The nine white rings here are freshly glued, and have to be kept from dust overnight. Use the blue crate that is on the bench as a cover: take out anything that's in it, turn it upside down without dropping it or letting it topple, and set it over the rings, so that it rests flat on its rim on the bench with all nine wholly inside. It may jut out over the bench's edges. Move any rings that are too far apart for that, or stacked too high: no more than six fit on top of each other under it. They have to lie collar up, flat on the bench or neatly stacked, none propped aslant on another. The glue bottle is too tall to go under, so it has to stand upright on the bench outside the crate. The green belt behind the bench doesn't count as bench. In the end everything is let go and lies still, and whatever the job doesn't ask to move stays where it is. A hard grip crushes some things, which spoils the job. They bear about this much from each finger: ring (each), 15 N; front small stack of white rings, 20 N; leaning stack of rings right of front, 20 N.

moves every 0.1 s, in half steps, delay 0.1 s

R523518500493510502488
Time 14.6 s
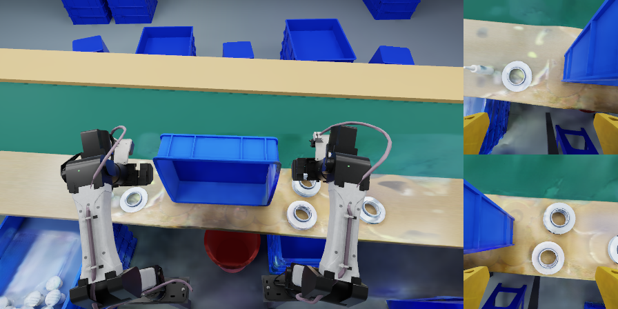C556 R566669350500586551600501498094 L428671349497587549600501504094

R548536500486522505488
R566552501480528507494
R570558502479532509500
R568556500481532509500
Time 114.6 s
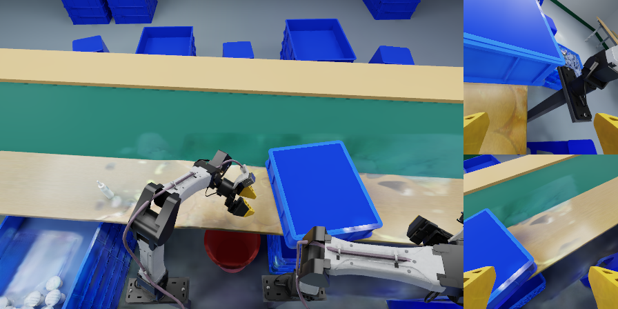C556 R628652298548551572581505442082 L525711341586536463487445417094

done
